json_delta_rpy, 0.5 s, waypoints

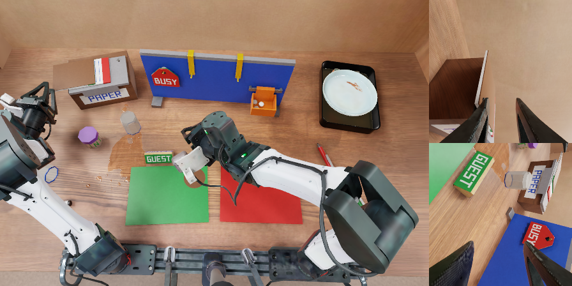R 299 65 131, 52 63 -58, 38 44 82, 54. L 455 498 140, 100 -8 -2, 1 -5 100, 30. Camera -47 1 799, 45 0 -89, 1 -100 1

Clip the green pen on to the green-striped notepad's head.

{"right": {"position": {"x": -0.1, "y": 0.1, "z": -0.1}, "rotation": {"roll": -0.1, "pitch": 0.0, "yaw": 0.1}}, "left": {"position": {"x": -3.8, "y": -6.8, "z": -21.1}, "rotation": {"roll": -2.8, "pitch": 2.4, "yaw": -0.8}}}
